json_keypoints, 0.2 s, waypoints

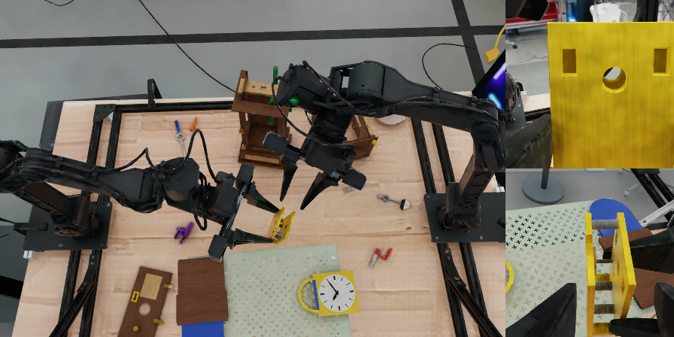R -51 -50 352, -74 44 -51, 37 90 24, 34. L -83 -9 299, -34 -94 -11, -94 34 -1, 52. Camera -287 1 1009, 41 3 -91, -1 -100 -4
{"right": {"points": [37.7, -103.2, 413.1, -61.2, -74.6, 345.9, -41.2, -26.0, 359.0]}, "left": {"points": [-42.2, 103.7, 312.1, -116.4, 3.7, 298.5, -48.7, -20.7, 299.3]}}

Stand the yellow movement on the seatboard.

{"right": {"points": [57.3, -128.1, 431.6, -36.1, -90.1, 361.1, -12.9, -43.9, 375.8]}, "left": {"points": [-40.3, 105.0, 313.8, -90.0, -4.5, 301.0, -60.9, -13.5, 301.5]}}
